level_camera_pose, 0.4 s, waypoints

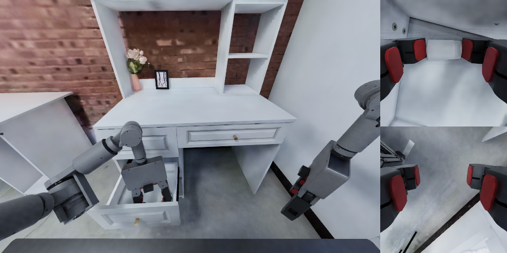R 427 557 256, -2 100 1, 74 1 67, 106. L -181 712 303, 11 97 -22, -97 5 -24, 53. Base. Camera 317, 0 56 83, 100 1 0
R607639314498600501574501567106 L455678326511597478403505476053 B500500500

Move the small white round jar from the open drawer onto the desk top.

R607639314497600501574501567106 L452643332528595486413519455042 B500500499
